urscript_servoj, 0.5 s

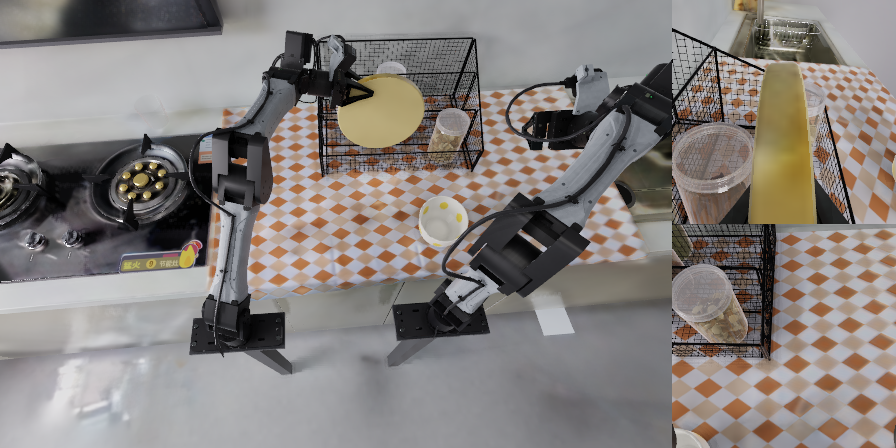R joints -50 85 94 -67 -33 -41, 292 -436 300, 70 2 -72, 1 -100 -2, 97. L joints -18 140 129 -25 71 28, 500 -101 232, -5 -98 -19, -99 2 11, 20. Camera -167 9 840, 46 -2 -89, -7 -100 -1
servoj([-0.8748, 1.4913, 1.6334, -1.1641, -0.5736, -0.7071]) # right
rq_move(2) # right
servoj([-0.3172, 2.4460, 2.2551, -0.4344, 1.2417, 0.4863]) # left
rq_move(203) # left

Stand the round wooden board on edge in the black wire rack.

rq_move(0) # right
servoj([-0.3079, 2.5356, 2.3071, -0.4677, 1.2279, 0.4990]) # left
rq_move(239) # left
